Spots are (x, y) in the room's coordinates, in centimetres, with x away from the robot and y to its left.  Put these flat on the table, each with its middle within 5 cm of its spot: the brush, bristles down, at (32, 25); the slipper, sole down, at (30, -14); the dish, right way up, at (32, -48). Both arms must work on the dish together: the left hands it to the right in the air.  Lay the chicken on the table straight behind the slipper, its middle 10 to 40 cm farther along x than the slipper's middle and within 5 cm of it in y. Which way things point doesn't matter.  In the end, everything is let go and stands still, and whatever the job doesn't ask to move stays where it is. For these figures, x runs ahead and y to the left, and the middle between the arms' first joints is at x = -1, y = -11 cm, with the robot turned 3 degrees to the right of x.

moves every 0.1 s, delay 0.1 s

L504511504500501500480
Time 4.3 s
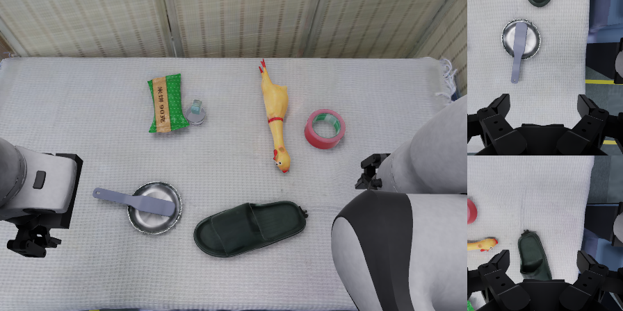C567 R559642282500600500502500400085e559557163 L434641281497600501497501400085e435558162

L509522509500502500480
L516541517499504499483
L520551521499505499493
L521555523500506499500
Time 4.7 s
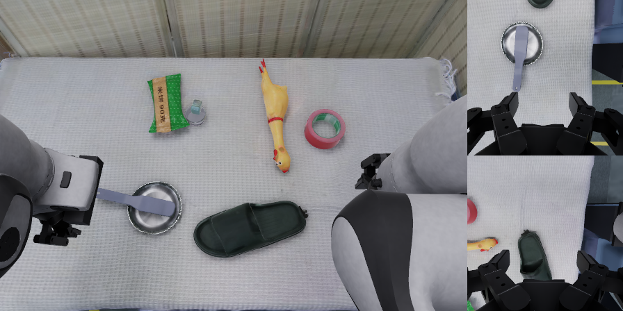C567 R559642282500600500502500400085e559557163 L438653285498600501493501400065e435555170

L522553522500506499500
L521551522500505499500
L521552523500505499500
L519547521500505499500
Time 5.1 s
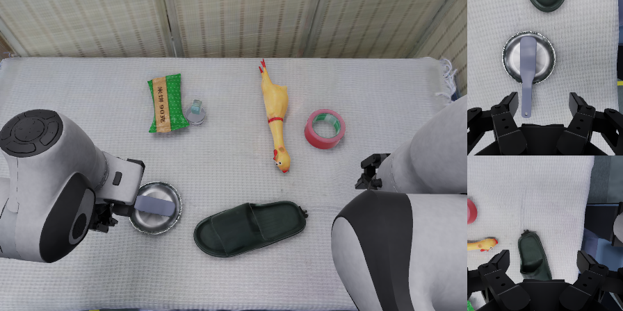C567 R559642282500600500502500400085e559557163 L447676294499600500484500401065e436550194

L517540518500504499500
L510525513
L506516508500502500500
L502505503
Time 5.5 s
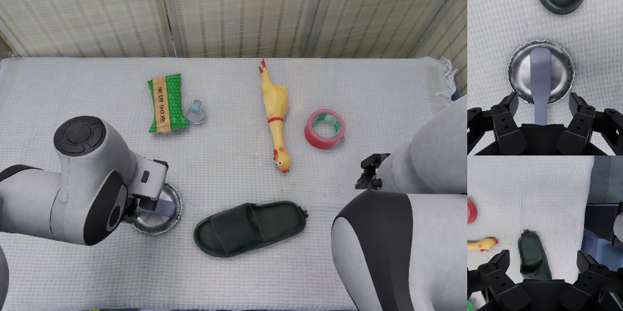C567 R559642282500600500502500400085e559557163 L452691300500600500479500402065e438551214

L501501501
hold
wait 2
L501511500500499500500
L502522501500498500500
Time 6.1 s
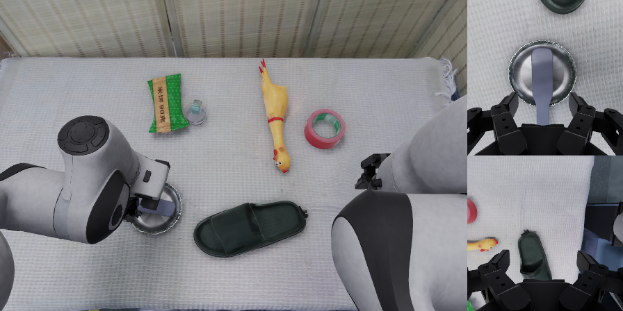C567 R559642282500600500502500400085e559557163 L453692301500600500478500402065e438552217

L502538502
L502545503
L501533503
L500518503
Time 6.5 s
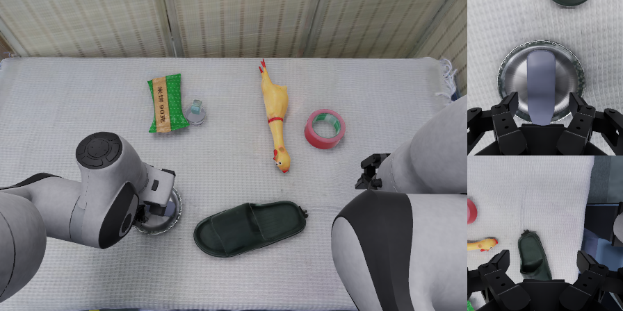C567 R559642282500600500502500400085e559557163 L454707301500600500480500402065e439555229

L500504502
L500504501
L500505500500499500460
L500503501500499500460
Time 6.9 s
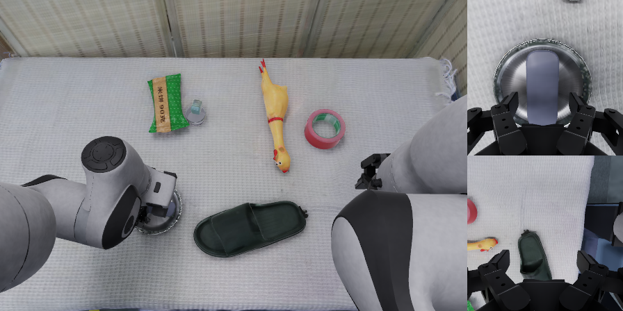C567 R559642282500600500502500400085e559557163 L453710301500600500480500402063e439557233

L501500501500500500460
L501500501500500500460
L500500500500500500460
L500500500500500500463
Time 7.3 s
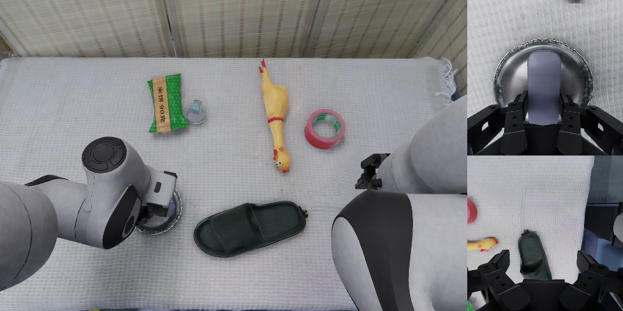C567 R559642282500600500502500400085e559557163 L454710301500600500480500402037e439558234

L500500500500500500463
L500500500500500500463
L500490500
L500480500
